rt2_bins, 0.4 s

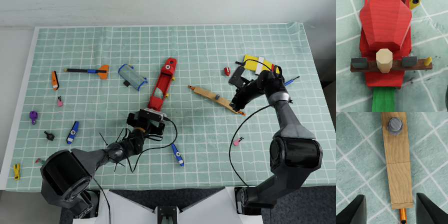R 367 -279 97, 13 20 -97, 82 -58 -1, 41. L 317 66 43, 68 -24 -69, -34 -94 -1, 97. Camera 6 0 928, 36 -1 -93, -2 -100 0

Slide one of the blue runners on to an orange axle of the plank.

0 130 128 116 129 127 140 152 128 128 128 128 128 128 16
